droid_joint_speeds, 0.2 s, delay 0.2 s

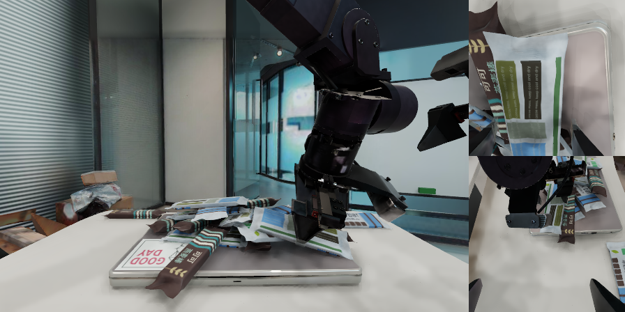R joints -29 106 72 -86 -44 -132, 264 -310 182, 0 79 -62, 100 -1 -2, 88. L joints -64 144 118 -59 -28 41, 285 -108 66, 41 14 -90, -89 27 -36, 63. Camera -34 -11 181, 100 1 -5, 1 -100 0

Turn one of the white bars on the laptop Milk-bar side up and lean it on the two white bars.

[0.00, 0.00, 0.00, 0.00, 0.00, 0.00, 0.00, 0.02, 0.05, -0.01, 0.06, 0.00, 0.02, 0.31]
